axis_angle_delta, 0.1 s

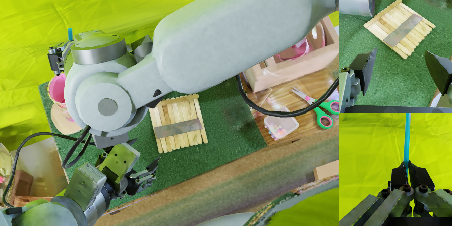R 509 85 264, 66 10 -75, 4 99 16, 5. L 339 26 70, 38 -64 -67, -86 -51 0, 59. Camera 129 59 943, 29 -11 -95, -37 -93 0

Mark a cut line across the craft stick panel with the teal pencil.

right position: 0.4 0.8 -0.1; rotation: -0.65 -0.35 0.67 0.7; gripper: 0.0
left position: 0.0 0.0 0.0; rotation: 0.10 0.17 0.98 0.1; gripper: 6.0
